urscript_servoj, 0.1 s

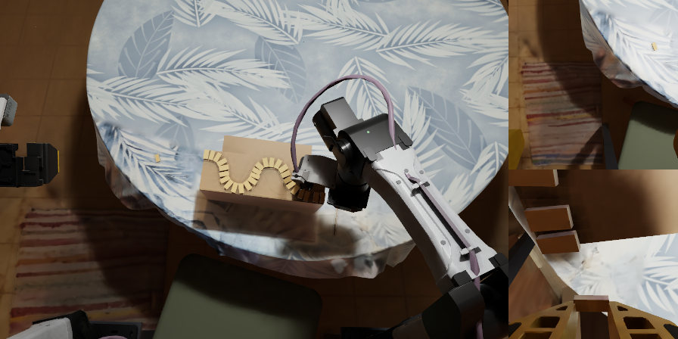R joints 25 97 86 -81 6 -49, 276 -202 162, 2 -11 -99, 96 -28 5, 18. L joints 13 78 97 -84 5 12, 276 358 308, 45 1 -90, 0 -100 -2, 94. Camera 30 -31 910, 37 1 -93, 2 -100 0
servoj([0.4338, 1.6943, 1.4997, -1.4147, 0.1116, -0.8486]) # right
rq_move(207) # right
servoj([0.2266, 1.3578, 1.6965, -1.4610, 0.0938, 0.2126]) # left
rq_move(0) # left

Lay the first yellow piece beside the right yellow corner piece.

servoj([0.4778, 1.6448, 1.4745, -1.3749, 0.1495, -0.7938]) # right
rq_move(213) # right
